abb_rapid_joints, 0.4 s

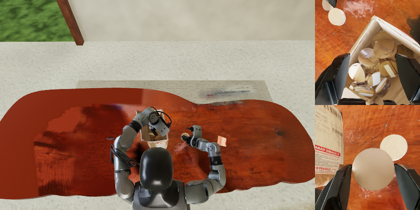R joints -37 -42 -3 1 92 67 -24, 336 -154 99, 58 38 -72, 5 -90 -44, 49. L joints -119 31 -109 44 -44 -21 -75, 335 -3 188, -6 -32 -95, -64 74 -20, 56. Camera -127 -7 1117, 57 2 -82, 2 -100 -2
T_ROB_R: MoveAbsJ [-37.4,-42.3,-3.1,1.5,92.5,67.3,-24.4], vmax, fine, tool0;
T_ROB_R: g_MoveTo 48.7;
T_ROB_L: MoveAbsJ [-119.1,30.9,-109.1,44.3,-44.5,-20.7,-75.1], vmax, fine, tool0;
T_ROB_L: g_MoveTo 55.8;

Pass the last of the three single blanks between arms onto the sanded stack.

T_ROB_R: MoveAbsJ [-41.0,-39.0,-1.2,0.2,92.3,71.0,-37.2], vmax, fine, tool0;
T_ROB_R: g_MoveTo 42.8;
T_ROB_L: MoveAbsJ [-121.1,31.2,-111.8,41.0,-40.6,-19.4,-73.9], vmax, fine, tool0;
T_ROB_L: g_MoveTo 54.5;
